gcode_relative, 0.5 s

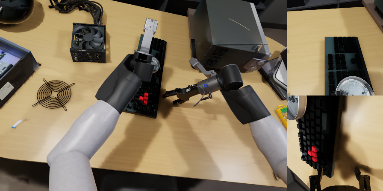R 455 -62 50, 1 62 -79, -10 -78 -62, 70. L 626 61 86, 64 -16 -75, -25 -97 0, 3. Camera 135 205 726, 44 -19 -88, -7 -98 18

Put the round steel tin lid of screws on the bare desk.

T1 G91 G1 X-0.3 Y2.4 Z0.8 A0.5 B0.1 C-0.1 S70.4
T2 G91 G1 X-32.5 Y10.0 Z3.5 A0.2 B-0.1 C3.4 S0.0
